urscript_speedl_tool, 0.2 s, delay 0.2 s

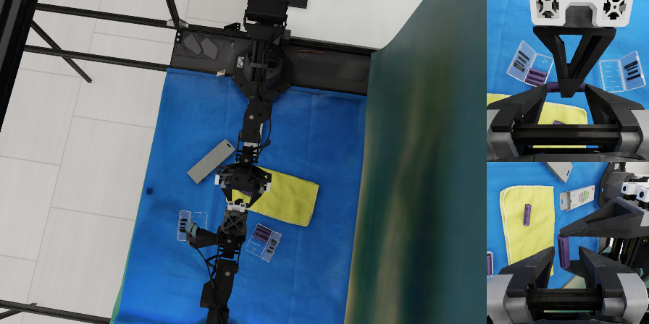R -18 1109 79, 11 64 76, 9 -76 64, 30. L -11 1111 94, -12 65 -75, -99 -2 15, 48. Camera 1302, 0 98 18, 100 0 0

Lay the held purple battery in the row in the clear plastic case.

speedl(in_tool([-0.001, 0.002, 0.002, 0.00, 0.00, 0.00]), a=5) # right
rq_move(139) # right
speedl(in_tool([0.000, 0.000, 0.000, 0.00, 0.00, 0.00]), a=5) # left
rq_move(95) # left
